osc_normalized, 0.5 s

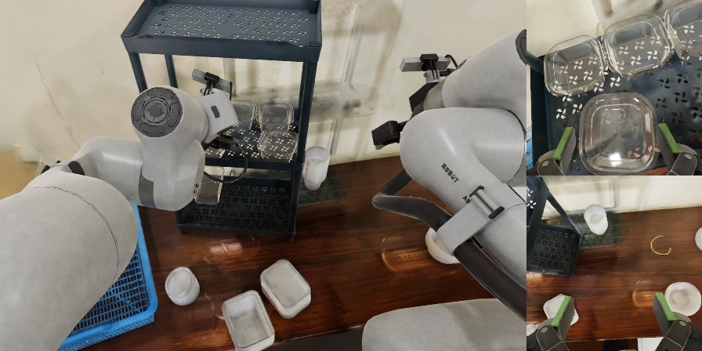R 355 -363 413, 50 2 -87, -1 -100 -3, 90. L 498 10 352, 63 -17 -76, -44 -88 -17, 91. Camera -117 -2 925, 64 -12 -76, -18 -98 0

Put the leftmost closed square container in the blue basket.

[0.000, 0.000, 0.000, 0.000, 0.000, 0.000, -0.98, 0.000, 0.006, -0.027, -0.110, 0.052, 0.002, -1.00]
